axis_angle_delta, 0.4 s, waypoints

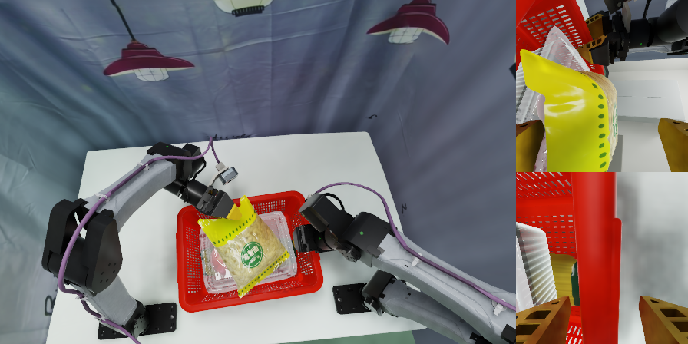R 156 -158 86, 18 22 -96, 5 -98 -21, 52. L 212 30 171, -51 -82 -26, -25 -16 96, 93. Camera 32 -19 803, 42 -3 -91, -9 -100 -1

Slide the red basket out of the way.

right gripper: 4.7
left position: 0.1 0.0 -0.2; rotation: 0.75 -0.63 -0.21 0.5; gripper: 8.9
